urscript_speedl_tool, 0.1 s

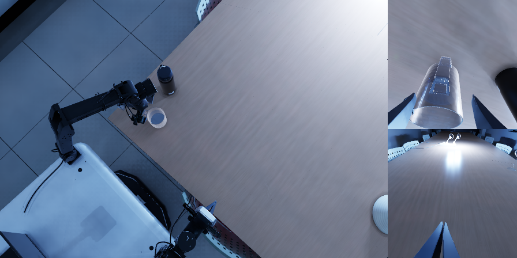R 71 1134 -76, 64 27 72, 75 0 -66, 0. L -202 1241 310, 15 99 -7, 29 3 96, 72. Camera 1341, 0 98 18, 100 0 0

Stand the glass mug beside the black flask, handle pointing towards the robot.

speedl(in_tool([0.000, 0.000, 0.000, 0.00, 0.00, 0.00]), a=5) # right
rq_move(255) # right
speedl(in_tool([-0.006, -0.010, -0.002, 0.05, 0.01, 0.30]), a=5) # left
rq_move(0) # left
